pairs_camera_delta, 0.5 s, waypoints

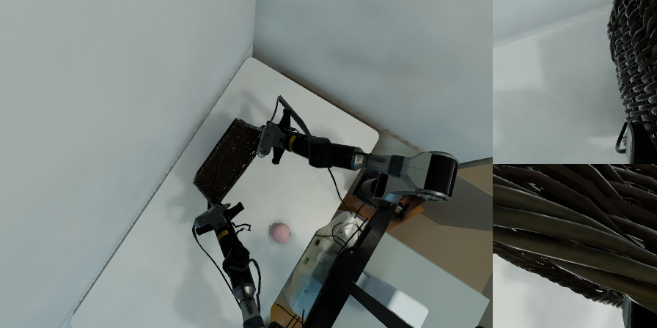R 60 -104 895, -57 -34 75, 19 -94 -29, 16. L -107 125 934, -36 -63 69, 86 -51 -2, 17. Camera 1070, 0 -13 -99

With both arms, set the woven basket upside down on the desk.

R: position x=+65 y=-88 z=+50 rotation rx=+3.4 ry=-21.4 rz=-7.9 grip=-16 | L: position x=+84 y=-73 z=+16 rotation rx=+3.6 ry=-20.7 rz=-7.4 grip=-17
